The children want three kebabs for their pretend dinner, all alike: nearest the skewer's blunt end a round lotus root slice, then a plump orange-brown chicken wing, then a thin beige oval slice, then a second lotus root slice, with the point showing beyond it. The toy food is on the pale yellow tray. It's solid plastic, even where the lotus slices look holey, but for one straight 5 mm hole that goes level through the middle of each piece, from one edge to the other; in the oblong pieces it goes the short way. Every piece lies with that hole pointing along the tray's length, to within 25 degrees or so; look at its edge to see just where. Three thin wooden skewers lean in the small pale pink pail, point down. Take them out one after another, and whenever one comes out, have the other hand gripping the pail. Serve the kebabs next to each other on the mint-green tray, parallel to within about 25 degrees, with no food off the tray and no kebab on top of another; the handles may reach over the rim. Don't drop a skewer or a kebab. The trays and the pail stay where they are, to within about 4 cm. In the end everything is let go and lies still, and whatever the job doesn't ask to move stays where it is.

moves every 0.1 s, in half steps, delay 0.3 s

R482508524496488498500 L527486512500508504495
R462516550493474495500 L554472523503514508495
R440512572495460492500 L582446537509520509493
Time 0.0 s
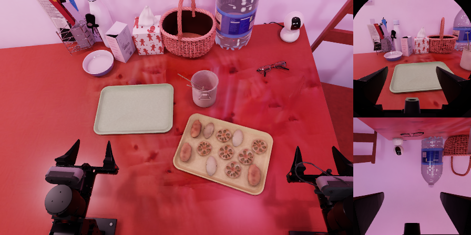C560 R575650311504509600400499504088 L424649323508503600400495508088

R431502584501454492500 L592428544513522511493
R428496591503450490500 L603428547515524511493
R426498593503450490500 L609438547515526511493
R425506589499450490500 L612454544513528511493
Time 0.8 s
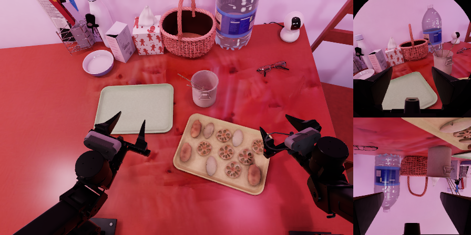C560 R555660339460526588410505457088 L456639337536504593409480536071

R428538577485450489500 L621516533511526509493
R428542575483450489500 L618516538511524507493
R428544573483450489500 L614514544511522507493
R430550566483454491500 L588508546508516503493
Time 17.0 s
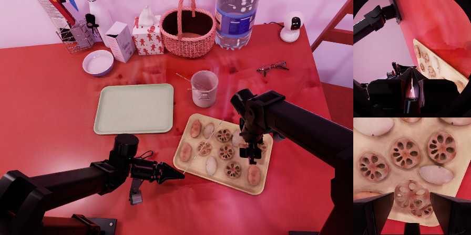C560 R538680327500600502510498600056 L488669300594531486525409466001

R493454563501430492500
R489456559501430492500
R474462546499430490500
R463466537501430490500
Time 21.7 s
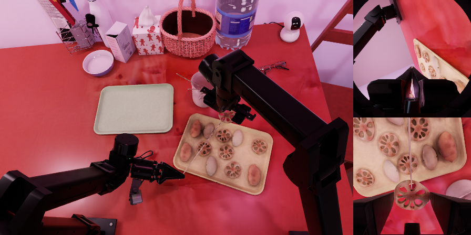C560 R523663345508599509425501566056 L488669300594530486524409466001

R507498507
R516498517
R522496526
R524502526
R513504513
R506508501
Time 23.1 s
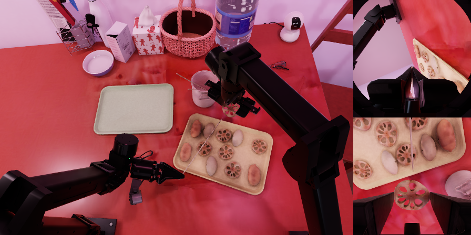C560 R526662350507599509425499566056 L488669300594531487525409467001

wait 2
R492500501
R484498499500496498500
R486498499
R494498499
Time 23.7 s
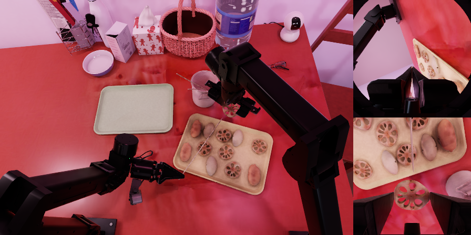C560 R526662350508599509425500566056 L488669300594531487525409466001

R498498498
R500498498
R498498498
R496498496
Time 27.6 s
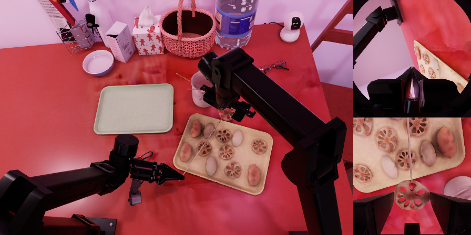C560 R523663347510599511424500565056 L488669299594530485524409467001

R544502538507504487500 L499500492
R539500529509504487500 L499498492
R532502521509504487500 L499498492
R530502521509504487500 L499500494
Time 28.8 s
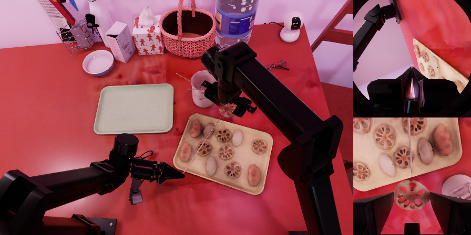C560 R524662350507599508424500565056 L488669300594531487525409466001

hold
hold
hold
hold
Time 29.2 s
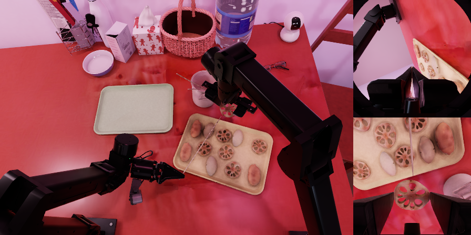C560 R524663350508599509424501565056 L488669300594531487525409466001

R494494501502498500500
R488492501502496498500
R490492501
R496502496
R495508492
R495508492
R495508492
R498504496
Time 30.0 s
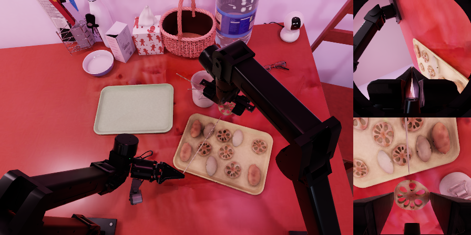C560 R523661351508599511423499564056 L488669300594531487525409466001

hold
hold
hold
hold
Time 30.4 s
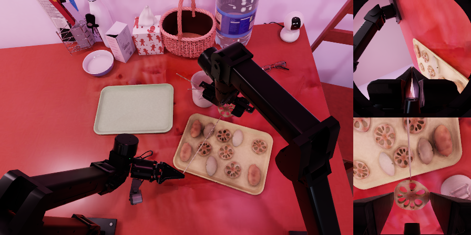C560 R523662350509599510423501563056 L488669300594531487525409466001

R498500498
R496500498
R496500496
R498500496
R498502496
R498502496
hold
R498498498
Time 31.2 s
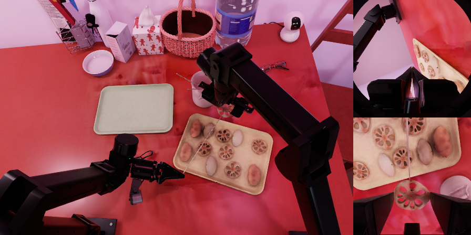C560 R522662350509599510423501564056 L488669300594531487525409466001

R498498496
R498500496
R498500496
R498500496
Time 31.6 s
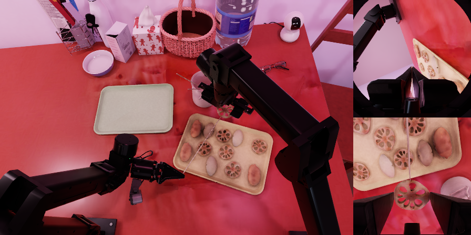C560 R522662349509599509423501564056 L488669300594531487525409466001

R495500494
R493502493
R491502489
R493500493
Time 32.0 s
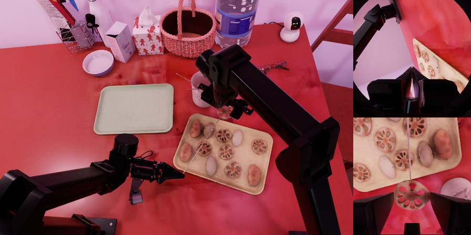C560 R521662348509599509423501563056 L488669300594531487525409466001

hold
hold
hold
R482504477
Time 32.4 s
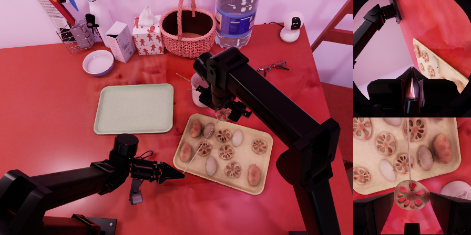C560 R520662347509599509423501563056 L488669300594531487525409466001

R464508453
R444510431
R437512423
R439514421
R439514421
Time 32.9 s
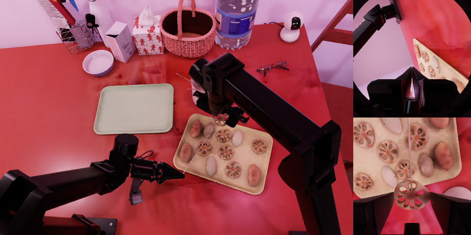C560 R516663341510599509423502563056 L488669300594531486525409466001

R439514423
R439512423
R448512430
R454510438
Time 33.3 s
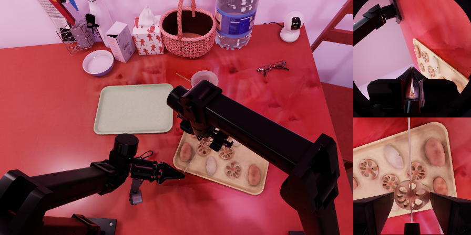C560 R504666325509599510422501562056 L488669300594531486525409466001

R475506466
R493502489
hold
hold
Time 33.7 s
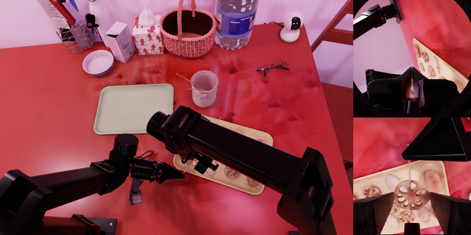C560 R494668312509599511422501563056 L488669300594531487525409466001

hold
hold
R502500500500502500531
R500500500500500500531
R500500500500500500519
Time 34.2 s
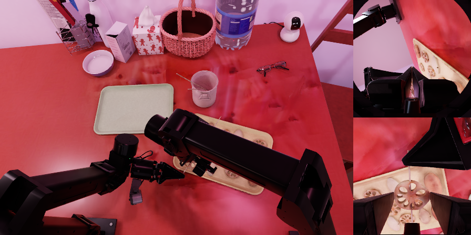C560 R493668311509599511423500563056 L488669300594531487525409466001

hold
hold
hold
hold
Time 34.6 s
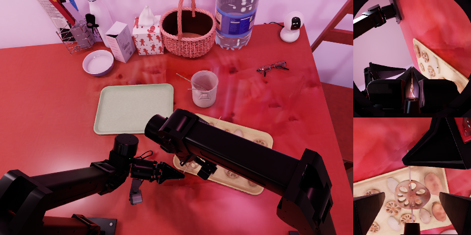C560 R493668311509599510423501564085 L488669300594531487525409466001

R502476500
R504452500500502500500
R533456491498524502500
R563474484494544503500
R581496481493560507500
R584510479493564509500
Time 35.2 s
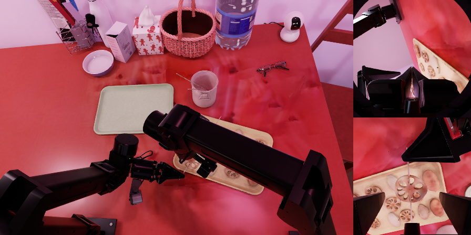C560 R494663311508599511424499565085 L488669300594531487525409466001

R587524480495566512500
R591532482497566512500
R593544484497562512500
R593552486497558512500
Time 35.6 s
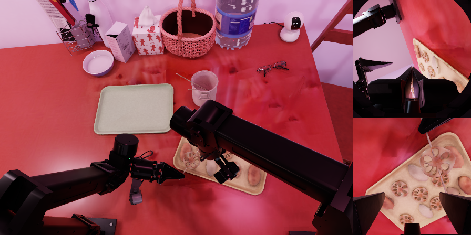C560 R511662308509599505452500588085 L488669300594531487525409466001

R591558488497554512500
R589558490499550510500
R572548492499540510500
R556538495499534510500
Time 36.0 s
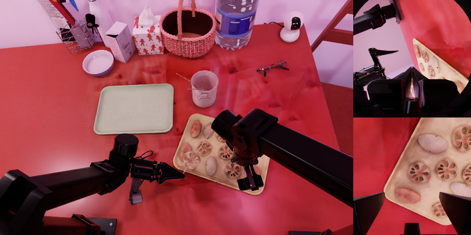C560 R531671305505600501490499600085 L488669300594531487525409466001

R526520498501518508500
R504506498500506504500
R494500499
R496500496
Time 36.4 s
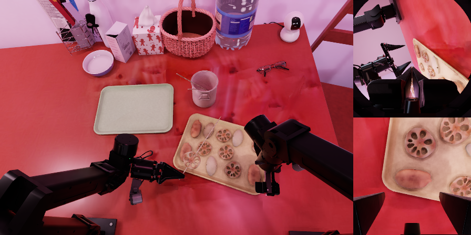C560 R546679303502600500516500599085 L488669300594531487525409466001

R496500496
R496500496
R496500496
hold
hold
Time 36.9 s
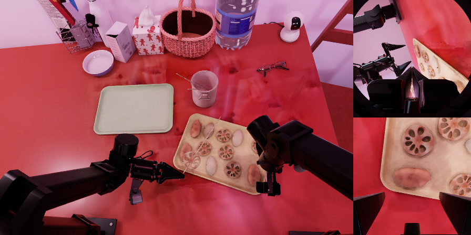C560 R546680304501600501517499599085 L488669300594531487525409466001

hold
hold
R490518501
R480536502
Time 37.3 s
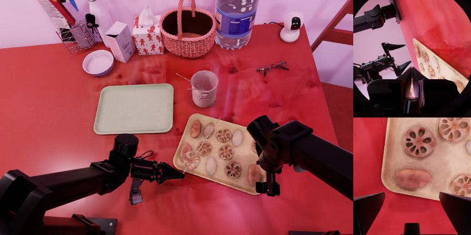C560 R545680303500600500517500599085 L488669300594531487525409466001

R482546506
R489546507
R495538507
R496528504
R498514504
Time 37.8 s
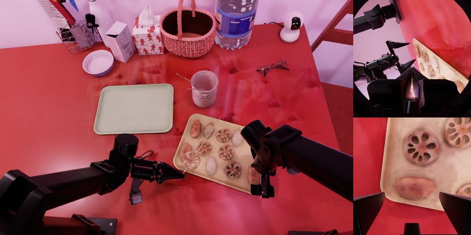C560 R543686303500600499517501599085 L488669300594531487525409466001

R498506504
R498504502
R500502502
hold
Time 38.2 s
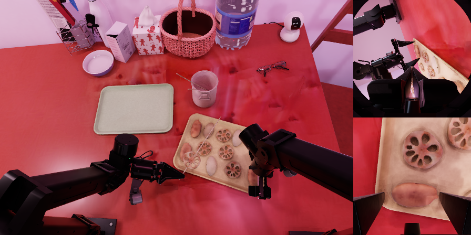C560 R542690303500600500517500599085 L488669300594531487525409466001

hold
R500502502500500500495
R500502502500500500495
R500500502500500500493
R500500500500500500493
R500500500500500500493
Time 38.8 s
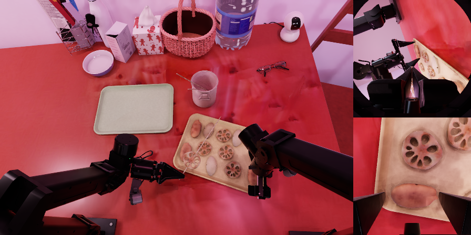C560 R542691303500600500517500599082 L488669300594531487525409466001

R500500500500500500493
R500500500500500500493
R500500500500500500493
R500500500500500500495
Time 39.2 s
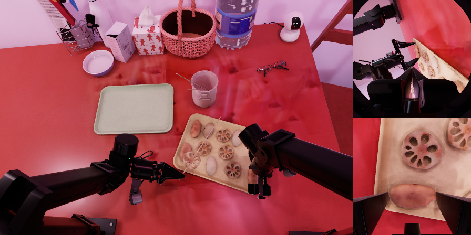C560 R542691304500600500517500599073 L488669300594531487525409466001

R500500500500500500495
R500476502500500500506
R500452504
R498440528500482498500
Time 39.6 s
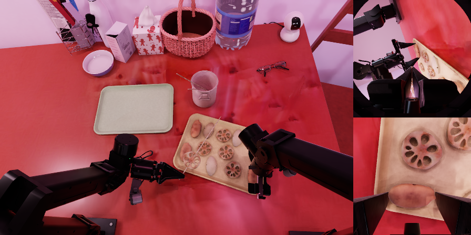C560 R542691304500600500517500599071 L488669300594531487525409466001

R498442548499466494500
R501452574501448490500
R502460588501438488500
R502464594503432488500
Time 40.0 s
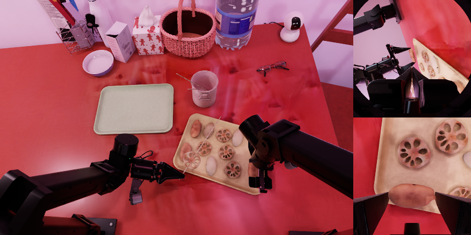C560 R541682308500600501512499599071 L488669300594531487525409466001

R500462594503430488500
R496462593503430486500
R494464591501432486500
R485468580501432486500
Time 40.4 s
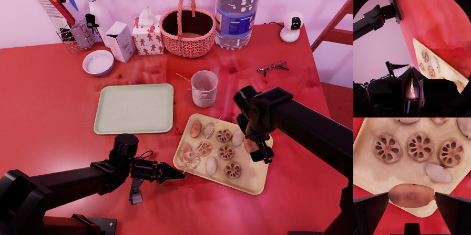C560 R540674326503600504475497597071 L488669300594531487525409466001

R476468572501432486500
R457470558503432486500
R442474545503432486500
R443486515501448488500
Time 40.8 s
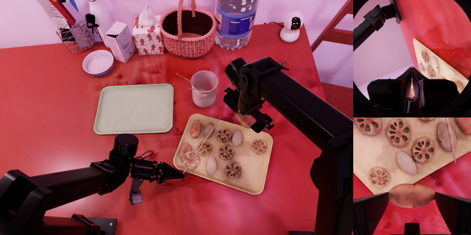C560 R537667345507599509437497578071 L488669300594531487525409466001

R455496494499466490500
R479500492499484494500
R496500500500494496500
R503502506
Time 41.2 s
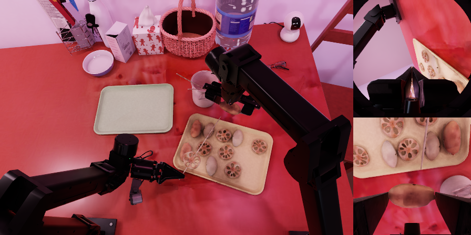C560 R526662351508599513413501549071 L488669300594531487525409466001

R503502506
R502502504
R502502504
R502502504
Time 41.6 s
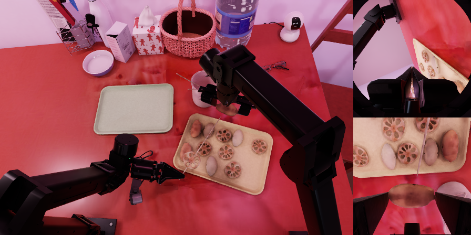C560 R524662351509599513411502545071 L488669300594531487525409466001

hold
hold
hold
hold
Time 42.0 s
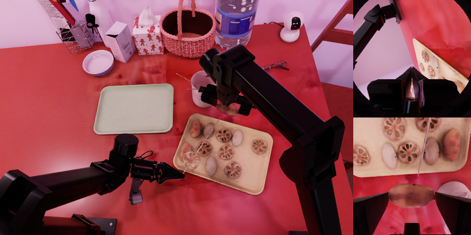C560 R524662351510599513411503545071 L488669300594531487525409466001

R493500495494504505500
R487500491489508507500
R487500487491506507500
R490502483492504503500
R493502489
R493500493
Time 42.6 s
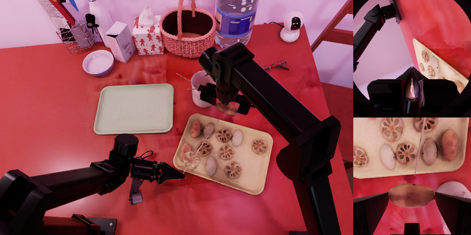C560 R523662351509599510412503547071 L488669300594531487525409466001

R493500495
R495500494
R495500494
R493500495
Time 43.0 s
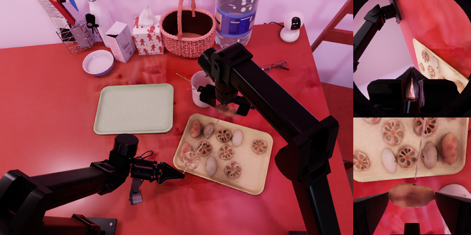C560 R523662350509599508412504548071 L488669300594531487525409466001

R496500496
hold
hold
hold
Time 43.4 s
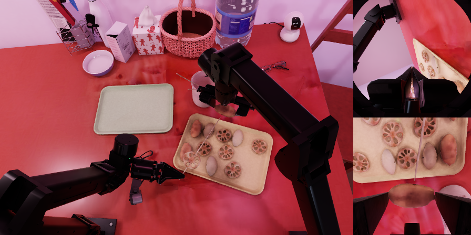C560 R522662349508599508412504548071 L488669300594531487525409466001

R500500498
R500500496
R498498496
R496496498
R498496498
R498496498
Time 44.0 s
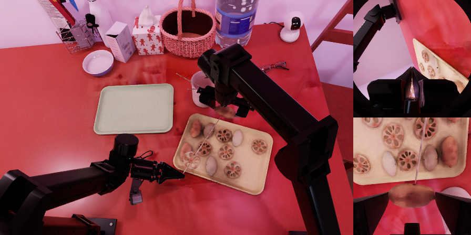C560 R522663349508599506412504548071 L488669300594531487525409466001

R498496500
R496496500
R496496498
R496496498
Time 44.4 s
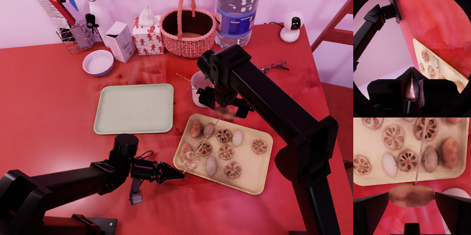C560 R522663348509599506412505548071 L488669300594531487525409466001

R496496496
R495496494
R491498491
R487498487
R487498489
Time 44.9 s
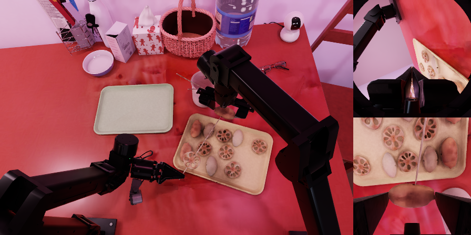C560 R522663348509599507413504549071 L488669300594531487525409466001

R487496491
R487496491
R487496491
R487496491
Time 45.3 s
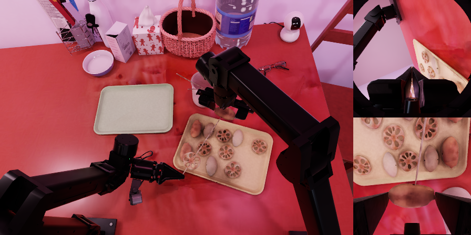C560 R522663347510599508413505549071 L488669300594531486525409467001

R487496491
R489498491
R489498491
R496500496
R515500509
R517500511504504496500
R511500509
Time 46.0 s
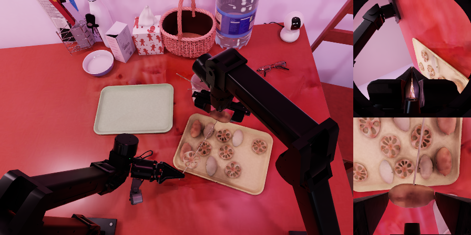C560 R518663345506600506412502547071 L488669301594531487525409466001

R507500505
R504500504
hold
hold
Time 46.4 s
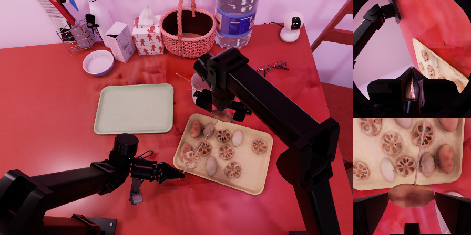C560 R520663346507600507412503548071 L488669301594531487525409466001

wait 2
R482504477
R466508455
R446510434
R437510425
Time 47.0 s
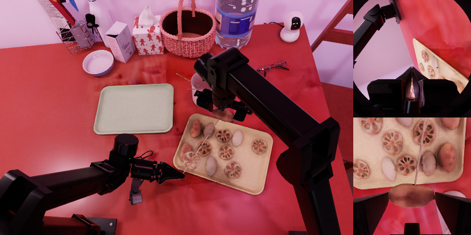C560 R520663345508599507413504549071 L488669300594531487525409467001

R437512425
R437512425
R446510434
R453508444
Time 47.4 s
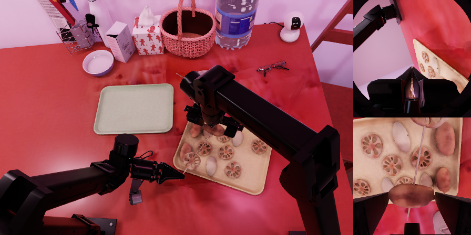C560 R511665333509599507412505548071 L488669300594530486525409467001

R475504470
R491502491
hold
hold
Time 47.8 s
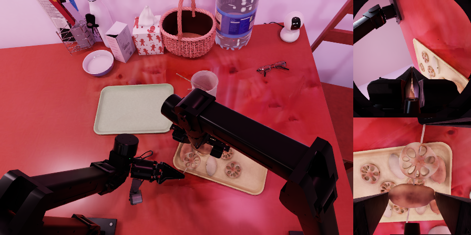C560 R501667320509599507412504548071 L488669300594531486525409467001

hold
hold
R500500500500500500514
R500500500500500500511
R500500500500500500506
